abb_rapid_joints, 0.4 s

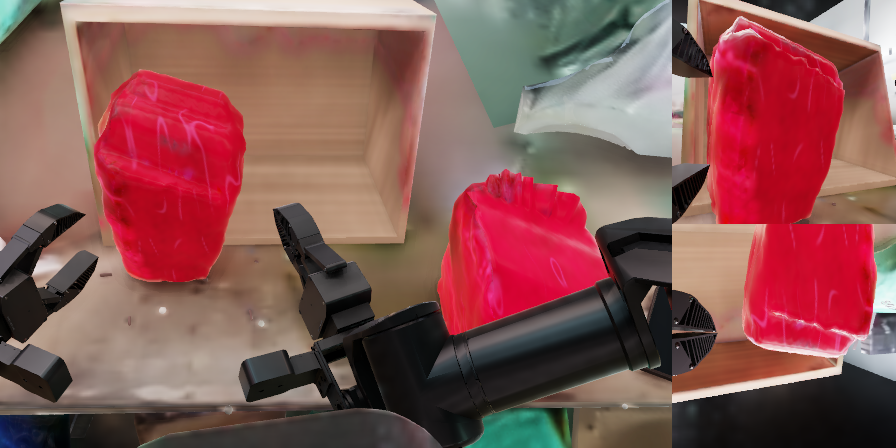R joints 95 -142 -61 -118 -33 56 -68, 557 -89 181, 96 26 12, -10 -9 99, 0. L joints -42 49 -58 -79 -31 -17 14, 615 145 124, 74 -67 -4, -8 -2 -100, 72. Camera -4 8 857, 62 -17 -77, -20 -98 5
T_ROB_R: MoveAbsJ [95.3,-141.7,-61.1,-117.6,-32.9,55.7,-67.9], vmax, fine, tool0;
T_ROB_R: g_MoveTo 0.0;
T_ROB_L: MoveAbsJ [-42.2,49.2,-58.1,-78.5,-31.2,-17.2,13.9], vmax, fine, tool0;
T_ROB_L: g_MoveTo 72.5;

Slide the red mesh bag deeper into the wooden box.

T_ROB_R: MoveAbsJ [95.2,-138.9,-60.1,-122.0,-33.0,57.4,-69.8], vmax, fine, tool0;
T_ROB_L: MoveAbsJ [-40.9,50.3,-58.1,-81.2,-31.2,-15.0,13.3], vmax, fine, tool0;
T_ROB_L: g_MoveTo 50.4;
